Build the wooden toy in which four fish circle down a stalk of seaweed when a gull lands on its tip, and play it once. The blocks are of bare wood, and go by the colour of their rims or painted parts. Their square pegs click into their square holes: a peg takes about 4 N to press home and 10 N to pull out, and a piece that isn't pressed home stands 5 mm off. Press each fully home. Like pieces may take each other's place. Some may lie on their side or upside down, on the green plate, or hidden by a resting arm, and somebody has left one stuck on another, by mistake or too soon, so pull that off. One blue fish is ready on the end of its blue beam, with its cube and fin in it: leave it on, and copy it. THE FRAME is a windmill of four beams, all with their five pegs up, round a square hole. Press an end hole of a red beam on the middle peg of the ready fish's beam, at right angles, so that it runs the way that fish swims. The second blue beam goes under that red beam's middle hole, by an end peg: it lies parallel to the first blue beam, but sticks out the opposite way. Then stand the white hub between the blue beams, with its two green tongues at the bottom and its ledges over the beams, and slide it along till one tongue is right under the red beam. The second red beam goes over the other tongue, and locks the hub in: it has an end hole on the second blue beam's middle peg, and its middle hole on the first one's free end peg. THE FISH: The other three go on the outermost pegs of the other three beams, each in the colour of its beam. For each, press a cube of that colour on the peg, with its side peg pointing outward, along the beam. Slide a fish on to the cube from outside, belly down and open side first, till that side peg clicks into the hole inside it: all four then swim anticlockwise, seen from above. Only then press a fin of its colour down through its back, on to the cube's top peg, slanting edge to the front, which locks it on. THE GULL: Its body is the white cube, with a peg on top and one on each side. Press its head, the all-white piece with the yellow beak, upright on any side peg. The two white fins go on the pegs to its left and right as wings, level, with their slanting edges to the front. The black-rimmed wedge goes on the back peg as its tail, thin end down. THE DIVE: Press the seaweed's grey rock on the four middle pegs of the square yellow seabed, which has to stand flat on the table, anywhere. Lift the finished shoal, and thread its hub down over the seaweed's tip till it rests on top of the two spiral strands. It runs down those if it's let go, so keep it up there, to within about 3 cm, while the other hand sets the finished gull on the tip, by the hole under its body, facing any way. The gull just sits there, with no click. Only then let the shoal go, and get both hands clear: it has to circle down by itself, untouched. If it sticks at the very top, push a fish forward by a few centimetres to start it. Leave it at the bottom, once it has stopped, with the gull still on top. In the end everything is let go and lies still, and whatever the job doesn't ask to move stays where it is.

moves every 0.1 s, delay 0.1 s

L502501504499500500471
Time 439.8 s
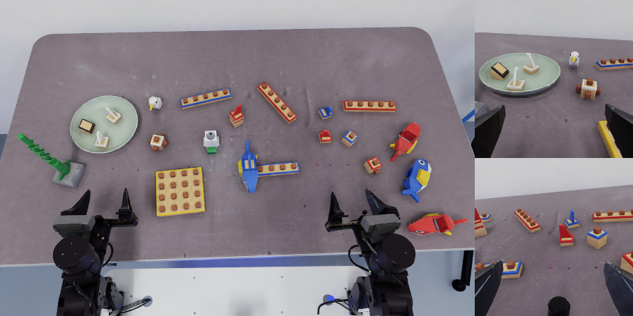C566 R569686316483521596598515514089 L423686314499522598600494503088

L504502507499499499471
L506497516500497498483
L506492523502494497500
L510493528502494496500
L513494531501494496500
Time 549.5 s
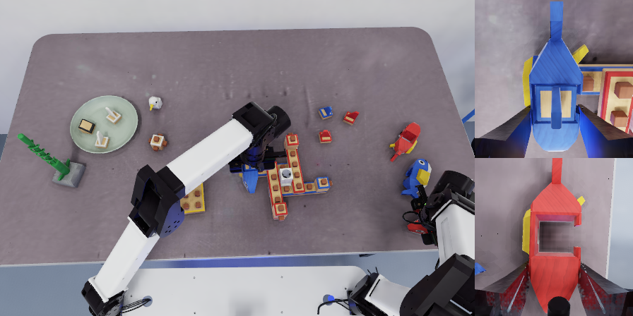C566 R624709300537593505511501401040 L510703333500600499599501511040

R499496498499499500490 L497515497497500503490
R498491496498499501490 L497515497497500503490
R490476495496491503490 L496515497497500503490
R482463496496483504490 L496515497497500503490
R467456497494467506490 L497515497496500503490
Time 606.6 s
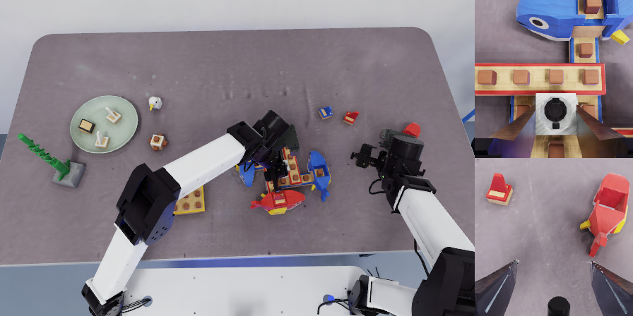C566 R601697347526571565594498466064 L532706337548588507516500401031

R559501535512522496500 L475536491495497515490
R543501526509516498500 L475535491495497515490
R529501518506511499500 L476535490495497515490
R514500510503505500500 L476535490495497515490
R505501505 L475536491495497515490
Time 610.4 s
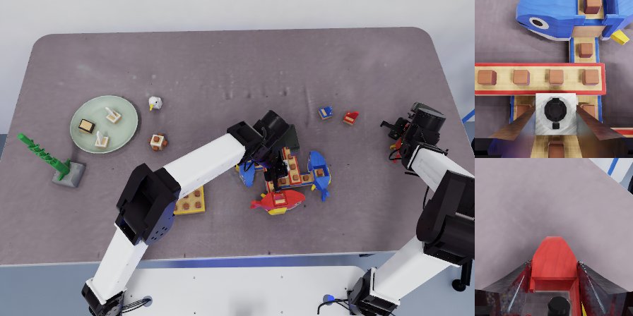C566 R625701367541567562586495449041 L532706337548588507516500401031

R433471503482452499490 L475536491495497515490
R429475502483448499490 L475535491495497515490
R427480501486447500490 L476535491495497515490
R426483500489446501490 L476535490495497515490
R424488499492445504490 L475536490495497515490
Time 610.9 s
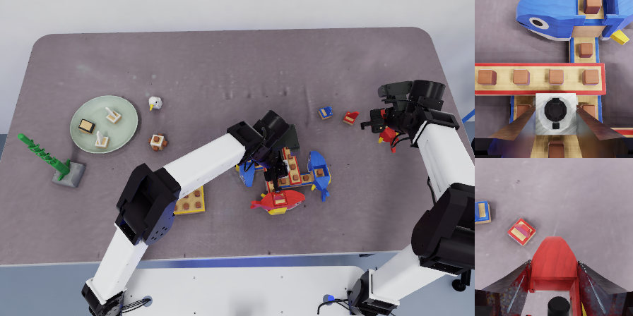C566 R595688370496582557597489523041 L532706337548588507516500401031

R423489499494445506490 L475536491495497515490
R421489500498446510490 L475535491495497515490
R421490499500446512490 L476535490495497515490
R421494498503448516490 L476535490495497515490
R420496497505450519490 L475536491495497515490
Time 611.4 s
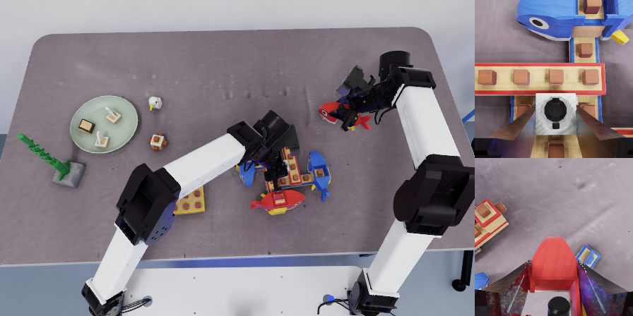C566 R561685373450582528548500588041 L532706337548588507516500401031

R423503497506456521490 L475536491495497515490
R427507497507461522490 L475535491495497515490
R444514498504471518490 L476535491495497515490
R459519498500480514490 L476535490495497515490
R478520497497490508490 L475536490495497515490
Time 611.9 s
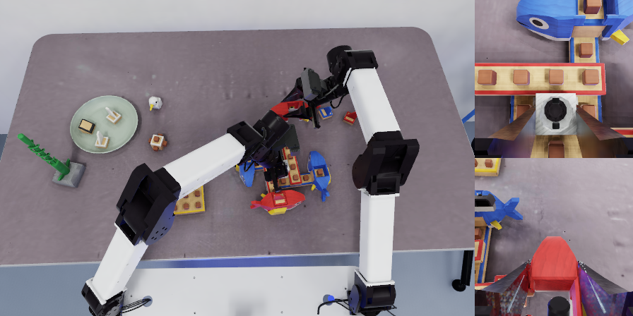C566 R530691374424564495490496599041 L532706337548588507516500401031

R491520495495497504490 L475536491495497515490
R497511495497500503490 L475535491495497515490
R498506496498500503490 L476535491495497515490
R498497498500500503490 L476536490495497515490
R497492499501500503490 L475536490495497515490
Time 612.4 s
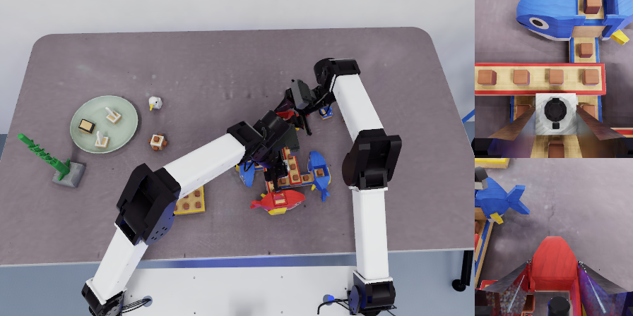C566 R527701372423562487484501599041 L532706337548588507516500401031

R497492499500500503490 L475535491495497515490
R498492499500501503490 L475535491495497515490
R498492499500501503490 L476535490495497515490
R498493500500500503490 L475536490495497515490
R497493500500500503490 L475535491495497515490
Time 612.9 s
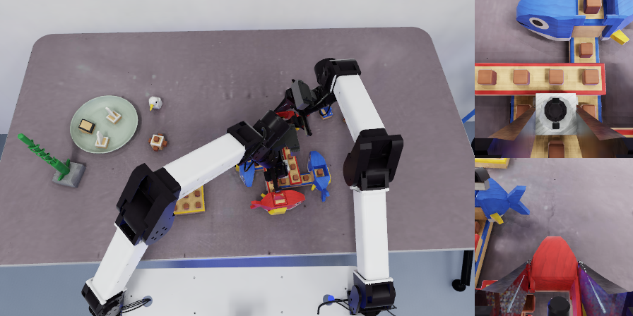C566 R527700373423562488484500599041 L532706337548588507516500401031

R498497498 L475536491495497515490
R500501498 L476535490495497515490
L476535490495497515490
R499497501 L475535491495497515490
L475536491495497515490
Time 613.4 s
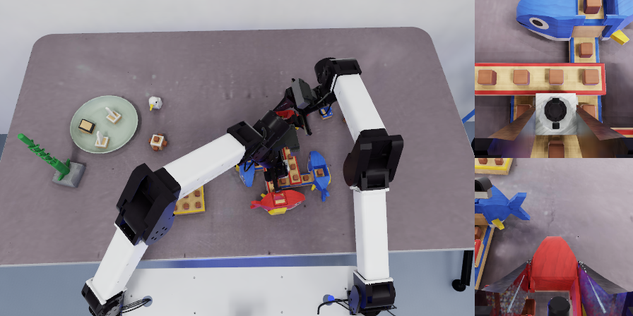C566 R526699372421560487484500599041 L532706337548588507516500401031

L475535490495497515490
R501500500 L476535490495497515490
L476535491495497515490
R501501498 L475535491495497515490
R501501496 L475536491495497515490
R501500495 L475536490495497515490
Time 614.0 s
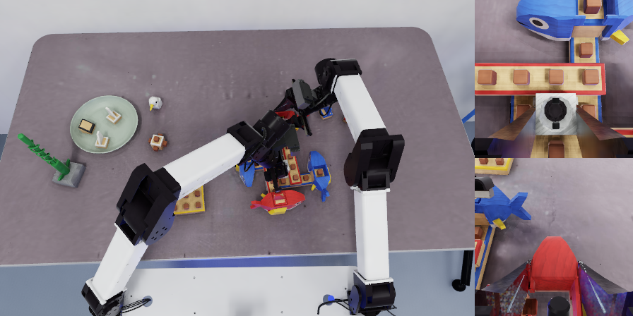C566 R526699372421560487484500599041 L532706337548588507516500401031

R501500494 L476535490495497515490
R501501490 L476535491495497515490
R503503487 L475535491495497515490
R503505484498500498490 L475536490495497515490
R503505486 L475536490495497515490
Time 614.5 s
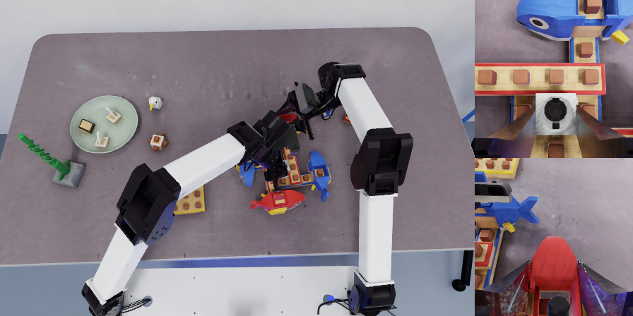C566 R527698368420559488485499599041 L532706337548588507516500401031

R503505490 L476535491495497515490
R503505493 L475535491495497515490
R502503494 L475536491495497515490
R502501494500500498490 L476535490495497515490
R502502493498500498490 L476535490495497515490
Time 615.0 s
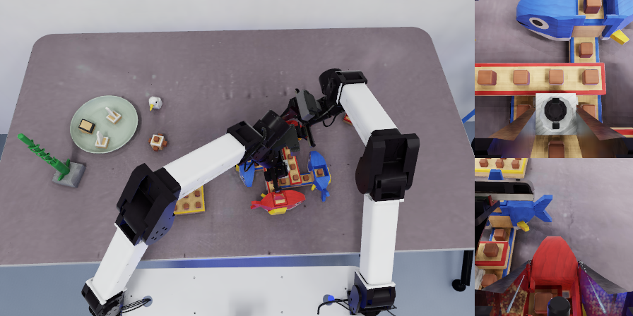C566 R528699364420559488485500599041 L532706337548588507516500401031

R502503490495500497490 L475536491495497515490
R503504487493500497490 L475536491495497515490
R503505485491500496490 L475535491495497515490
R502505484490500496490 L476535491495497515490
R502506482489500496490 L476535490495497515490
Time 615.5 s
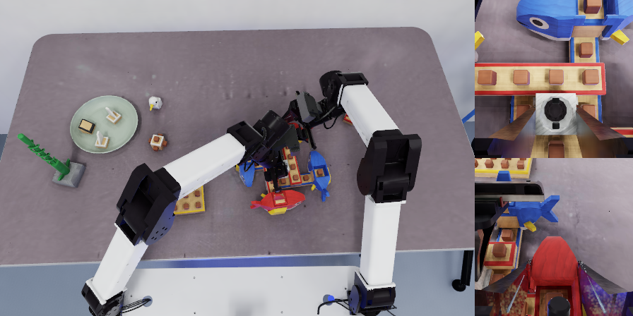C566 R528699362420559487485502599041 L532706337548588507516500401031

R502506481488500496490 L475536490495497515490
R502507479487500496490 L475536491495497515490
R502506480487500496490 L476535491495497514490
R502506480487500496490 L476535491495497514490
R502506480487500496490 L476535491495497515490
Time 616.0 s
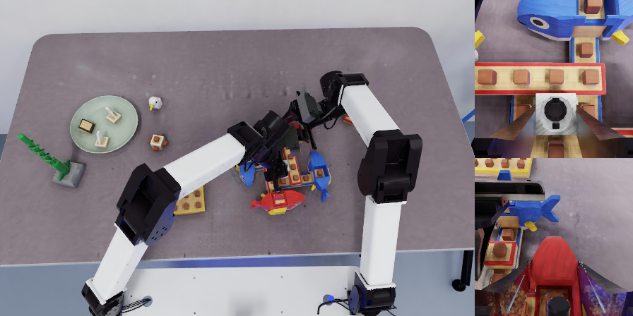C566 R528699362420559487485502599041 L532706337548588507516500401031

R502506480487500496490 L475535491495497515490
R501507480487500496490 L475536491495497515490
R501506480487500496490 L475535491495497515490
R501506480487500496490 L475535491495497514490
R501506480487500496490 L475535491495497515490
R501503492495500498490 L476535491495497515490
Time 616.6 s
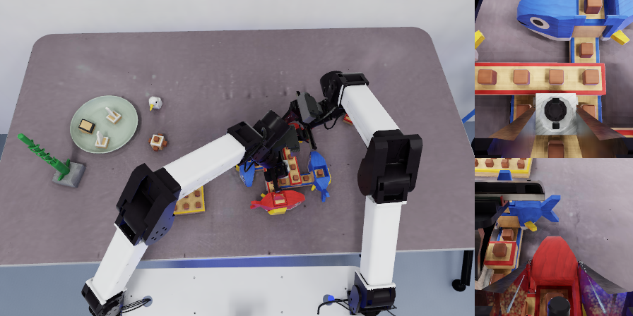C566 R528699361420559487485502599041 L532706337548588507516500401031

R500499504503500501490 L475536491495497515490
R501499503502500500517 L475536491495497515490
R501500501501500500517 L475535491495497515490
R500500500500500500515 L475535491495497515490
L475535491495497515490
R501502499 L475536491495497515490
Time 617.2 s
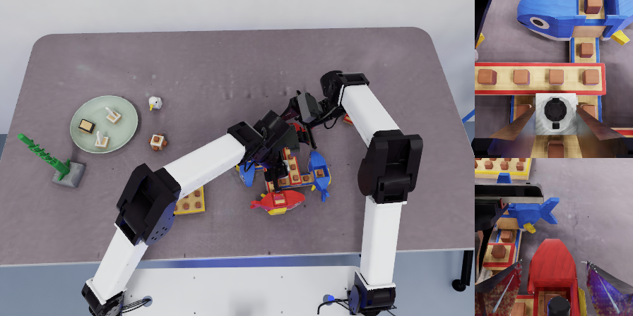C566 R528698362420558487485501599056 L532706337548588507516500401031

R501502500 L475536491495497515490
R501502500 L475535491495497515490
R501502499 L475535491495497515490
R501502499 L475536491495497515490
R501502499 L475536491495497515490
L475535491495497515490
L475535491495497515490
L475535491495497515490
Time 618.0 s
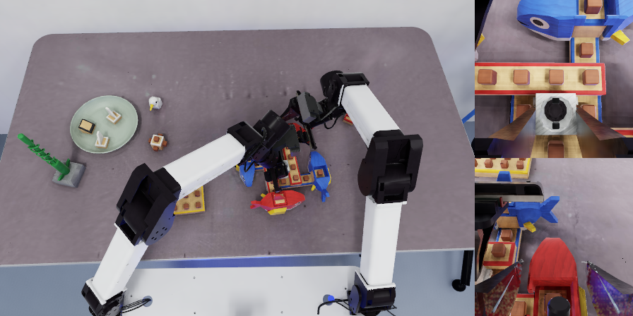C566 R528698362420559487485501599056 L532706337548588507516500401031

R504497499 L475536491495497515490
R508494498498499499500 L475536491495497515490
R522486501499501498500 L475535491495497515490
R533482504499503498500 L475535491495497515490
R550484510499509495475 L475535491495497515490
R560485515499514493475 L475535491495497515490
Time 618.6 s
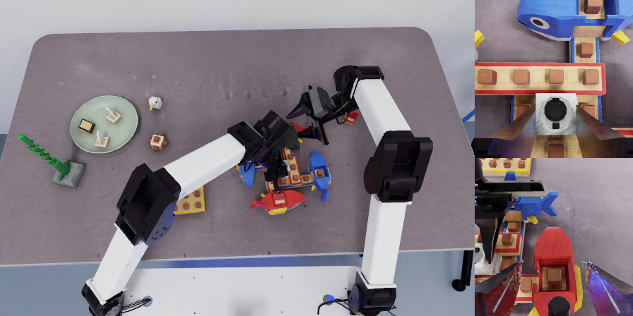C566 R538693363421561490488502599051 L532706337548588507516500401031

R569493518499519490485 L475536491495497515490
R572496520499522489500 L475536491495497515490
R573503522499524489500 L475535491495497515490
R573508523499526489500 L475535491495497515490
R569513521500525490500 L475535491495497515490
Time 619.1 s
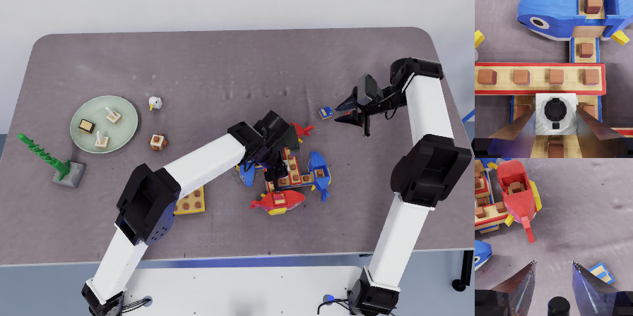C566 R571691372432573513521503598032 L532706337548588507516500401031

R565516520500523491500 L475536491495497515490
R547515515500517494500 L475536491495497515490
R530514511500511497500 L475535491495497515490
R512509506500505499500 L475535491495497515490
R504505504 L475535491495497515490
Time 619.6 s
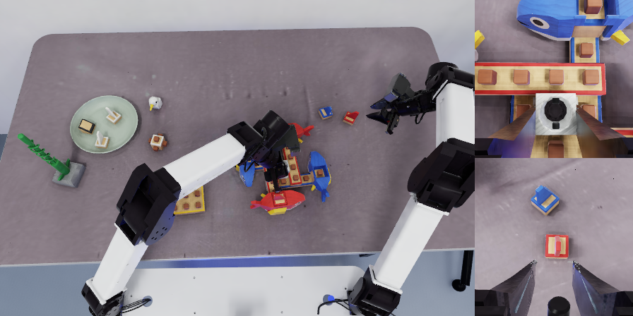C566 R594697378446579529548500588032 L532706337548588507516500401031

R501502502 L475536491495497515490
R500502502 L475536491495497515490
R500502502 L475535491495497515490
R500502503 L475535491495497514490
R500502502 L475535491495497515490
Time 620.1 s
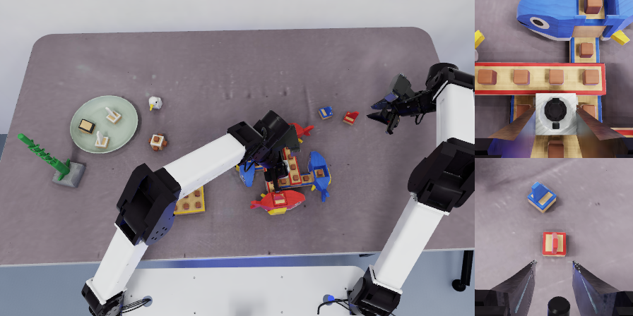C566 R595697378447579530549500587032 L532706337548588507516500401031

L476535491495497515490
L475535491495497515490
L475536491495497515490
L475535491495497515490
R498504503 L475535491495497515490
R495508505 L475536491495497515490
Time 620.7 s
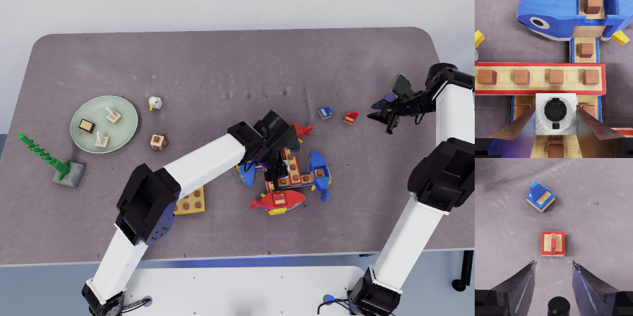C566 R595698379447579530549500587032 L532706337548588507516500401031

R489515508 L475536491495497515490
R485521510 L475535491495497515490
R486522509 L475535491495497515490
R488519507 L475535491495497515490
R492512505 L475535491495497515490
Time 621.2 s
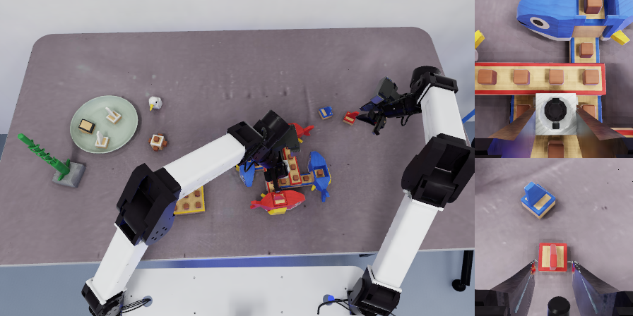C566 R590706382447579529548500587032 L532706337548588507516500401031

R495508503 L475536491495497515490
R498504501500500500469 L475536491495497515490
R500501500500500500469 L475535491495497515490
R500500500500500500483 L475535491495497515490
L475535491495497515490
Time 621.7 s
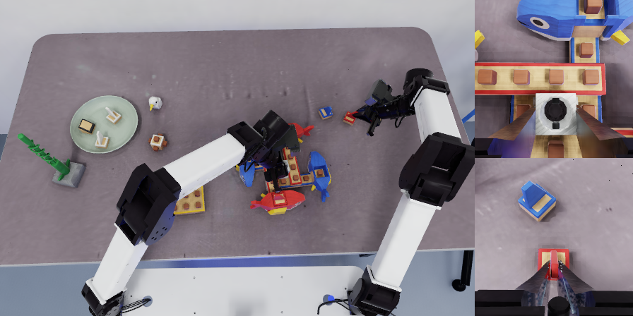C566 R588709383447579530549500587006 L532706337548588507516500401031

L475535491495497515490
L475536491495497515490
L475536491495497515490
L475535491495497515490
L475535491495497514490
L475535491495497515490
R499495499 L475535491495497515490
R499490498499500500496 L475535491495497515490
R492475494498497500496 L475536491495497515490
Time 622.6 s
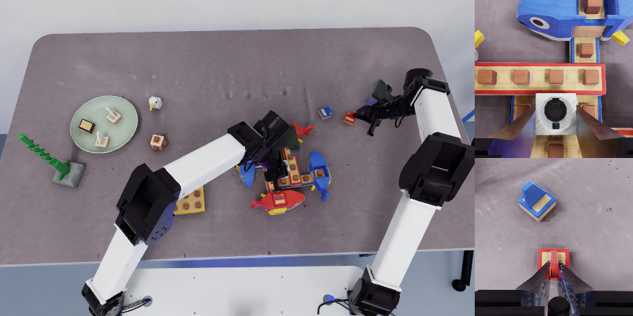C566 R588708383447579529549500587006 L532706337548588507516500401031

R485462491498495500496 L475535491495497515490
R469452484499488500496 L475535491495497515490
R458449480500483500496 L475535491495497515490
R446453475500479500496 L475536491495497515490
R439459472499477501496 L475536491495497515490
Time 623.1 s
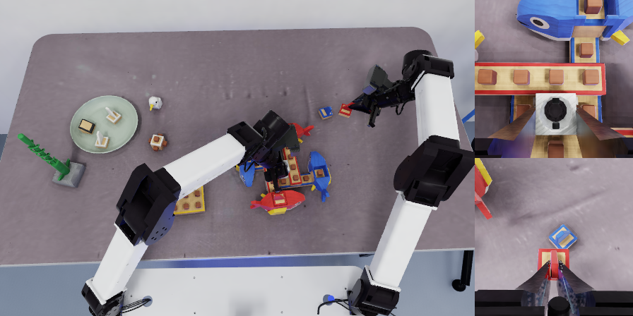C566 R576690378444580521536501593006 L532706337548588507516500401031

R435468472501475501496 L475535491495497515490
R433475472502474501496 L475535491495497515490
R436490474502475501496 L475535491495497515490
R441500476501477501496 L475536491495497515490
R459513483500484501496 L475536491495497515490
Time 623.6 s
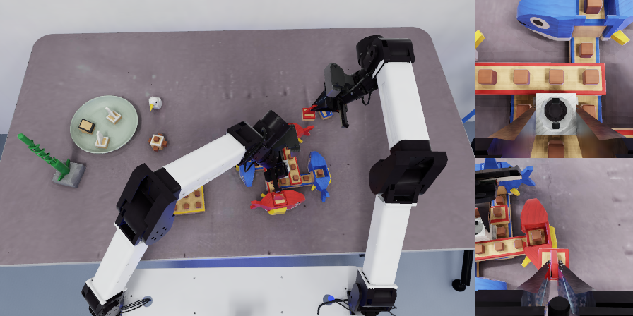C566 R546680367440580499497499600006 L532706337548588507516500401031

R475521489499490501496 L475535491495497515490
R491518496499496501496 L475535491495497515490
R497510499 L475535491495497515490
R499503499 L475536491495497515490
R499498499 L475536491495497515490
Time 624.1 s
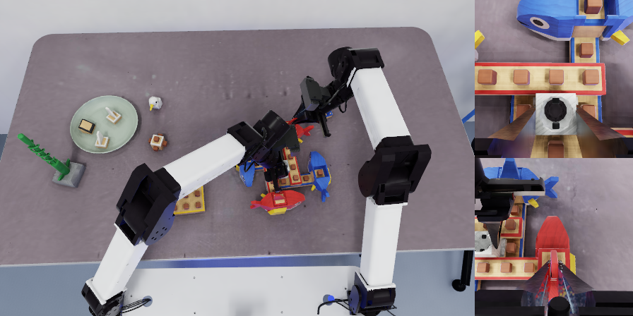C566 R537688363440580490486502599006 L532706337548588507516500401031

R499495500 L475535491495497515490
R499495499 L475535491495497515490
R499496499 L475535491495497515490
R500496499 L475535491495497515490
R499497499 L475536491495497515490
R499498499 L475536491495497515490
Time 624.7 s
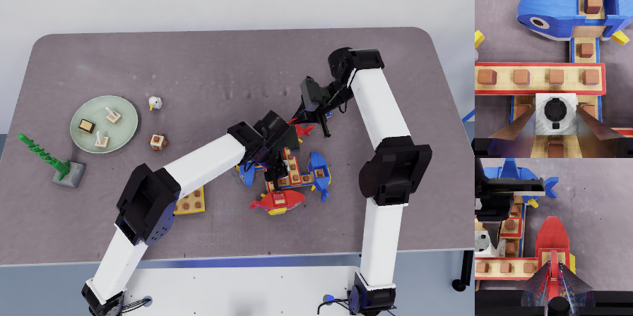C566 R537687363440579491485501599006 L532706337548588507516500401031

L475535491495497515490
L475535491495497515490
L475535491495497515490
L475536491495497515490
R501501500 L475536491495497515490
L475535491495497515490
R501503500 L475535491495497515490
R501505500 L475535491495497515490
R501506501 L475536491495497515490
R500506501 L475536491495497515490
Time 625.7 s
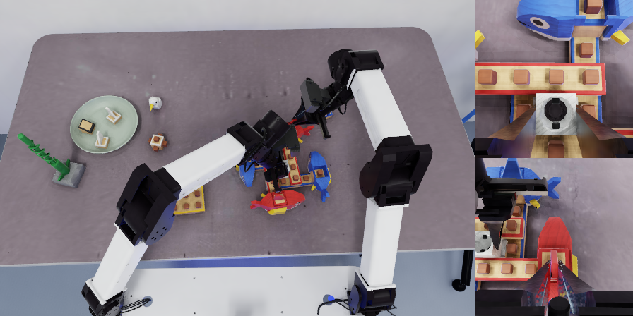C566 R537688363440579490485501599006 L532706337548588507516500401031

R500506501 L475535491495497515490
R501506501 L475535491495497515490
R501507501501500499496 L475535491495497515490
R501507500500500498496 L475535491495497515490
R502508500500500496496 L475536491495497515490
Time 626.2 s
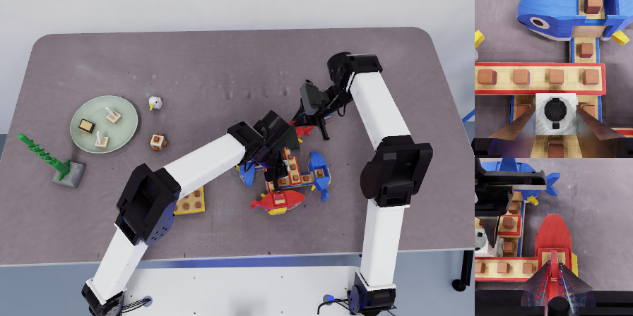C566 R537691363439579491485500599006 L532706337548588507516500401031

R505510500499500495496 L475536491495497515490
R508513500499500493496 L475535491495497515490
R510516500499500492496 L475535491495497515490
R512519500498500490496 L475535491495497515490
R514522500498500489496 L475536491495497515490
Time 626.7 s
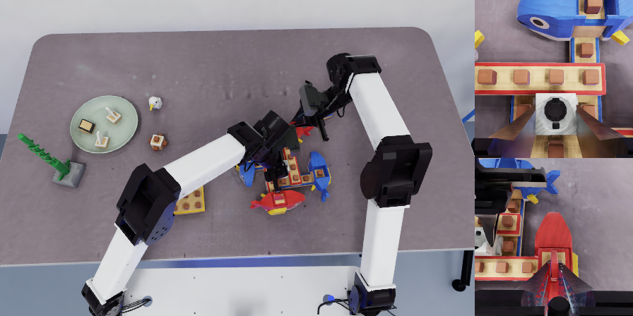C566 R537692363440579491485500599006 L532706337548588507516500401031

R515522499498500489496 L475536491495497515490
R514522499498500489496 L475535491495497515490
R514521499498500489496 L475535491495497515490
R515520499498500489496 L475535491495497515490
R515520499498500489496 L475535491495497515490
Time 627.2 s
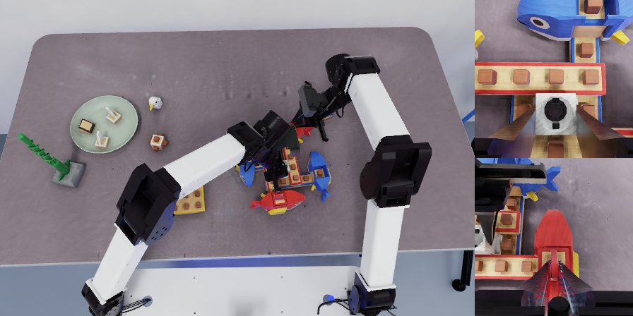C566 R537693363441580491485500599006 L532706337548588507516500401031

R515520499498500489496 L475536491495497515490
R515521499498500489496 L475536491495497515490
R514521499498500489496 L475535491495497515490
R514520499497499489496 L475535491495497515490
R515520499497500489496 L475535491495497515490
R515520499498500489496 L475536491495497515490
R514520499498499490496 L475536491495497515490
R514521499498499489496 L475535491495497515490
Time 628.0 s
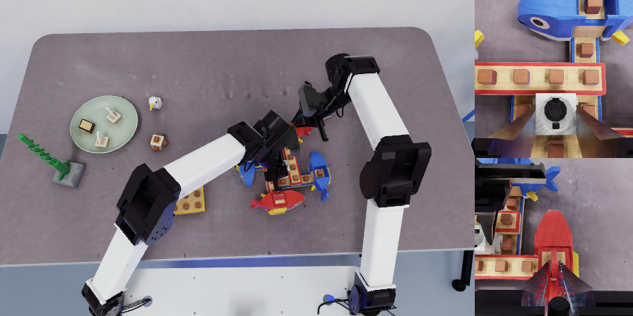C566 R537693363441580491485500599006 L532706337548588507516500401031

R514520498498499489496 L475535491495497515490
R506508499499500496496 L475535491495497515490
R498496499500500502496 L475535491495497515490
R498498499500500502518 L475535491495497515490
R499500499499500501518 L475536491495497515490
R500500500499500500513 L475536491495497515490
L475535491495497515490
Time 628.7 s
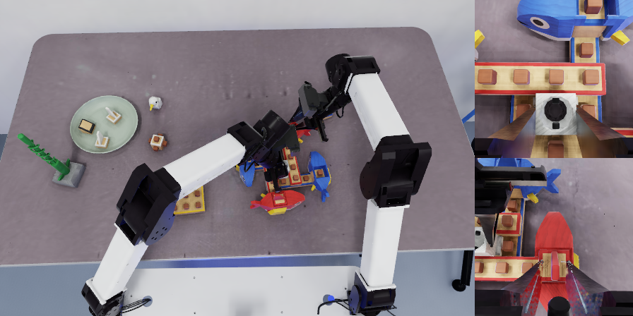C566 R537692363440579491485500599021 L532706337548588507516500401031

R501502500 L475535491495497515490
R501503499 L475535491495497515490
R501504500 L475535491495497515490
R501504500 L475536491495497515490
R501502500 L475536491495497515490
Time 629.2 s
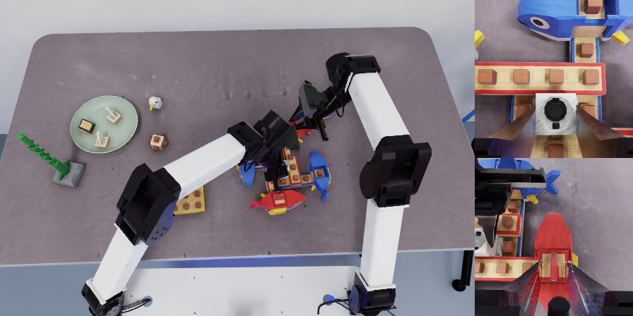C566 R537692363440579491485500599022 L532706337548588507516500401031

L475535491495497515490
L475535491495497515490
L475535491495497515490
L475536491495497515490
L490515496498499506490
L505494501501501497490
L503499500500501499525
L500502499499500500525
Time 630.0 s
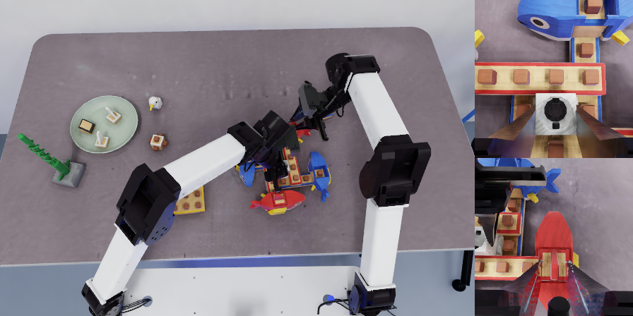C566 R537692363440580490485501599022 L532706337548588507516500401032

L500502499499500500521
hold
hold
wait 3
R503497499 L496495500
R507493498 L493490499
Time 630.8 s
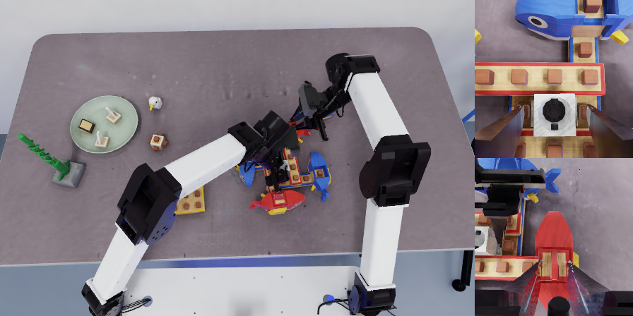C566 R537692363440580490485501599022 L532707337548588506516499401055

R516486501498504497500 L483477501501500502500
R523480505497508495500 L476467504502501503500
R530487513493520490509 L464461519504501506500
R534498518490531486509 L455460532506501508500
R536508523489543483505 L445466542507502511500
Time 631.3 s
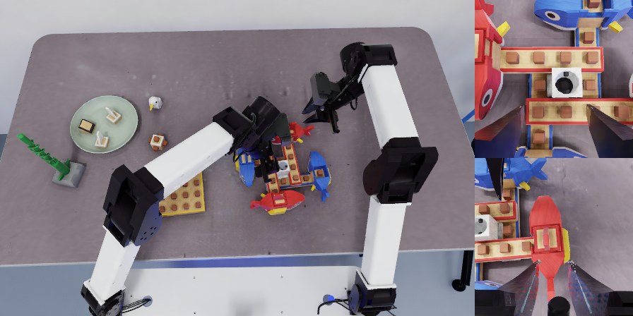C566 R546686366447584496500505600028 L522694341544589508515502401055

R536513527490550482500 L441472544507503512500
R536513530494554484500 L437481542506504514500
R535510530497555486500 L433487539505504515500
R533509528501552489500 L430491536505504514500
R531507526503550491500 L428495534505504514500
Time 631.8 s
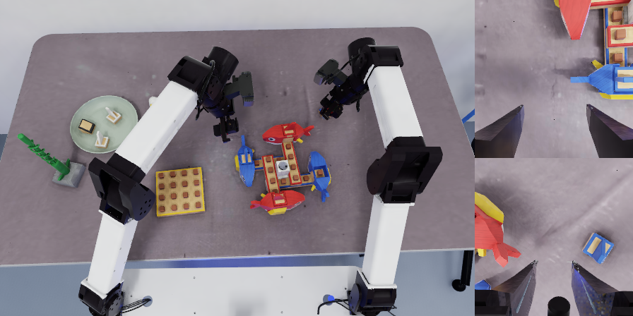C566 R563693377475596513570509571030 L494682363529594518511515402055

R523505520504537495500 L426498531505505514500
R515501515504525497500 L426500527505505514500
R507498508503512499500 L424501520504505514500
R503497505503505499500 L422502516503505514500
R501497504503502500500 L421503511500505514500
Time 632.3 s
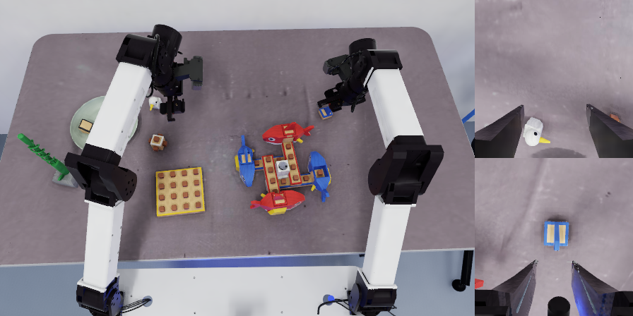C566 R570696382490597521593501536030 L463681376513596524504523403055

R501496504503501500500 L421503508498506514500
R500494505503501500500 L421509501495506514500
R500494505 L422515496493506513500
R500495503 L424520491491506512500
R501497502 L426525487489506511500
